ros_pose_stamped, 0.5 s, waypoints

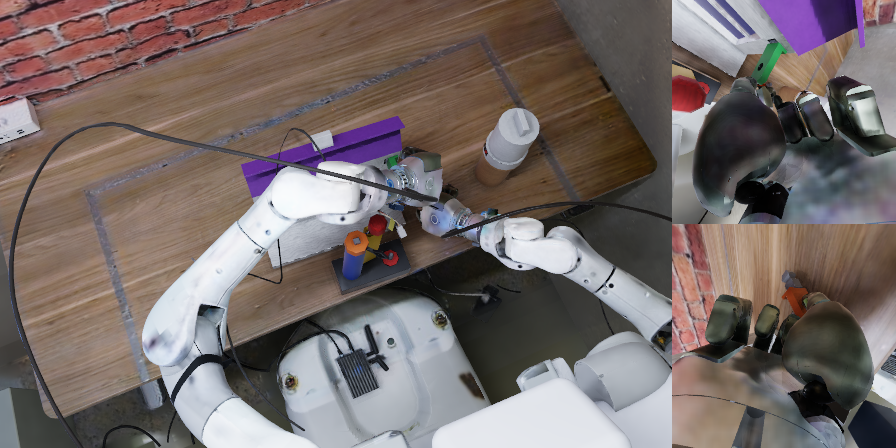R 429 -236 33, 29 -26 -92, -67 -74 0, 9, tips 44 -151 235, 44 -168 235, 32 -140 150, 53 -143 142, 67 -149 120. L 432 -122 268, 37 -2 -93, -8 -100 0, 35, tips -9 144 239, -8 191 237, 4 149 142, 22 153 132, 41 163 118. Camera 101 162 1357, 28 -12 -95, -39 -92 0
right_pose: {position: {x: 0.4290, y: -0.2356, z: 0.0327}, orientation: {x: 0.914, y: -0.353, z: 0.188, w: 0.072}}
right_gripper: {position: 0.0090}
right_thumb: {thumb_x: 0.0443, thumb_y: -0.1507, thumb_z: 0.2346}
right_index: {index_x: 0.0442, index_y: -0.1684, index_z: 0.2353}
right_middle: {middle_x: 0.0316, middle_y: -0.1400, middle_z: 0.1499}
right_ring: {ring_x: 0.0532, ring_y: -0.1434, ring_z: 0.1424}
right_little: {little_x: 0.0670, little_y: -0.1490, little_z: 0.1196}
left_pose: {position: {x: 0.4318, y: -0.1216, z: 0.2682}, orientation: {x: 0.981, y: -0.037, z: 0.190, w: 0.005}}
left_gripper: {position: 0.0351}
left_thumb: {thumb_x: -0.0088, thumb_y: 0.1436, thumb_z: 0.2388}
left_index: {index_x: -0.0076, index_y: 0.1906, index_z: 0.2372}
left_middle: {middle_x: 0.0041, middle_y: 0.1493, middle_z: 0.1423}
left_ring: {ring_x: 0.0220, ring_y: 0.1532, ring_z: 0.1321}
left_little: {little_x: 0.0407, little_y: 0.1625, little_z: 0.1183}

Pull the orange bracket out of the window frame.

right_pose: {position: {x: 0.4295, y: -0.2363, z: 0.0203}, orientation: {x: 0.912, y: -0.353, z: 0.197, w: 0.075}}
right_gripper: {position: 0.0000}
right_thumb: {thumb_x: 0.0443, thumb_y: -0.1507, thumb_z: 0.2345}
right_index: {index_x: 0.0443, index_y: -0.1681, index_z: 0.2351}
right_middle: {middle_x: 0.0316, middle_y: -0.1401, middle_z: 0.1498}
left_pose: {position: {x: 0.4312, y: -0.1221, z: 0.2681}, orientation: {x: 0.981, y: -0.038, z: 0.189, w: 0.006}}
left_gripper: {position: 0.0345}
left_middle: {middle_x: 0.0041, middle_y: 0.1494, middle_z: 0.1423}
left_ring: {ring_x: 0.0221, ring_y: 0.1531, ring_z: 0.1321}
